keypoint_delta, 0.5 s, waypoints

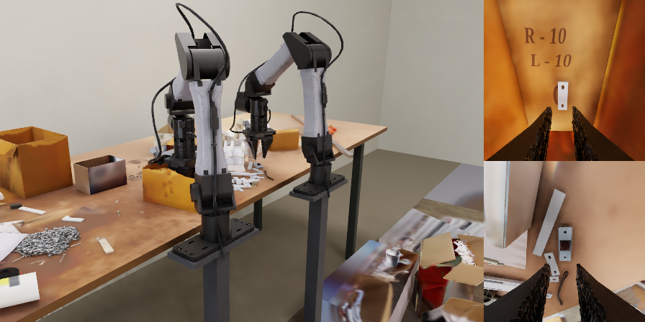R 62 406 1422, 2 100 -2, 95 -2 31, 32. L -155 412 1120, -1 100 -2, 49 2 87, 26. Camera 454, 0 29 96, 100 0 0

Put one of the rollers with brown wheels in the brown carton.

R499508508494499503502500507 L498426496502501504497501497
